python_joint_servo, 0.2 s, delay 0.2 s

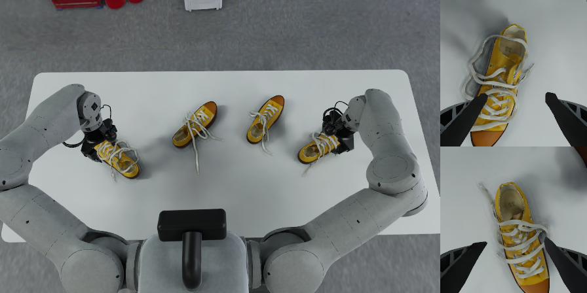R joints -151 34 110 -66 30 -29 58, 407 -461 105, -4 14 -99, 96 28 0, 82. L joints -21 -40 53 -81 -26 -9 -72, 378 337 105, -27 -2 -96, -88 41 23, 82. Camera 14 -42 1157, 34 -2 -94, -2 -100 2
right.servo_j([-2.640, 0.588, 1.913, -1.152, 0.518, -0.502, 1.018])
right.gripper.move(0.082)
left.servo_j([-0.373, -0.703, 0.927, -1.407, -0.458, -0.151, -1.257])
left.gripper.move(0.082)

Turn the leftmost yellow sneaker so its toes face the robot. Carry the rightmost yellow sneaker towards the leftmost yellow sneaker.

right.servo_j([-2.630, 0.611, 1.905, -1.181, 0.408, -0.536, 0.962])
left.servo_j([-0.450, -0.611, 0.953, -1.573, -0.307, -0.145, -1.135])
